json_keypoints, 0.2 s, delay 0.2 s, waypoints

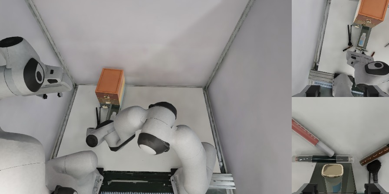R 293 224 89, 56 -4 -83, 8 100 1, 54. L 249 367 573, 0 0 -100, 18 -98 0, 51. Camera -165 -30 1181, 56 -2 -83, 0 -100 2
{"right": {"points": [225.4, 228.8, 187.9, 289.7, 187.2, 88.3, 296.0, 261.3, 89.2]}, "left": {"points": [249.4, 366.8, 693.5, 255.4, 331.9, 573.5, 243.0, 401.5, 573.4]}}

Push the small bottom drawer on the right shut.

{"right": {"points": [221.3, 219.3, 132.8, 289.0, 174.7, 36.6, 296.7, 249.8, 36.9]}, "left": {"points": [248.7, 366.5, 693.4, 255.0, 331.3, 573.5, 242.7, 401.4, 573.4]}}
